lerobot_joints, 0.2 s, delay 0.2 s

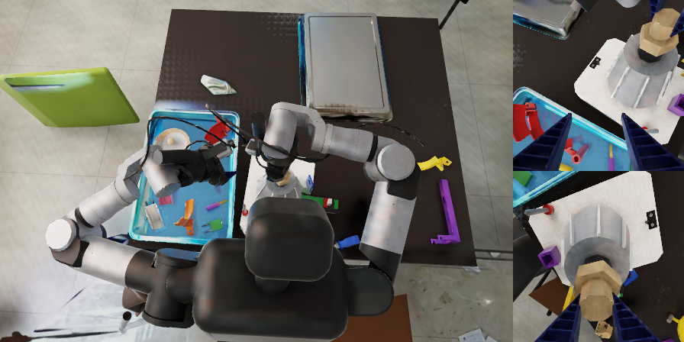R joints -110 -41 72 -94 -105 95 -76, 337 -32 312, 0 0 -100, 91 -41 0, 32. L joints -30 79 -9 -134 88 60 97, 360 126 320, 38 -60 -70, -88 -46 -9, 57. Camera -47 22 1341, 35 2 -94, 4 -100 -1
{"right_j1.pos": -109.8, "right_j2.pos": -40.9, "right_j3.pos": 72.3, "right_j4.pos": -93.6, "right_j5.pos": -105.3, "right_j6.pos": 94.6, "right_j7.pos": -76.1, "right_grip.pos": 31, "left_j1.pos": -29.7, "left_j2.pos": 78.7, "left_j3.pos": -9.1, "left_j4.pos": -134.4, "left_j5.pos": 88.1, "left_j6.pos": 60.3, "left_j7.pos": 96.5, "left_grip.pos": 55}

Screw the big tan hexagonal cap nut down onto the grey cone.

{"right_j1.pos": -113.0, "right_j2.pos": -42.7, "right_j3.pos": 78.0, "right_j4.pos": -91.5, "right_j5.pos": -110.6, "right_j6.pos": 89.5, "right_j7.pos": -32.9, "right_grip.pos": 0, "left_j1.pos": -29.7, "left_j2.pos": 78.7, "left_j3.pos": -9.1, "left_j4.pos": -134.4, "left_j5.pos": 88.1, "left_j6.pos": 60.3, "left_j7.pos": 96.5, "left_grip.pos": 55}
